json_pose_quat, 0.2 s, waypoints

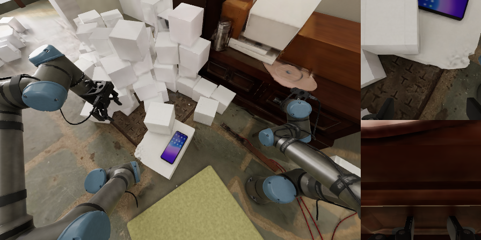R 484 -609 229, 60 -44 -67, -59 -81 0, 44. L 294 337 392, -4 -26 -97, -99 15 0, 87. Camera -21 2 923, 47 4 -88, 4 -100 -3
{"right": {"position": [0.484, -0.609, 0.229], "rotation": [0.126, 0.870, -0.282, 0.384], "gripper": 0.044}, "left": {"position": [0.294, 0.337, 0.392], "rotation": [0.101, 0.647, -0.751, 0.085], "gripper": 0.087}}

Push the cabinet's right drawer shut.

{"right": {"position": [0.486, -0.610, 0.230], "rotation": [0.126, 0.870, -0.282, 0.385]}, "left": {"rotation": [0.100, 0.647, -0.751, 0.085], "gripper": 0.088}}
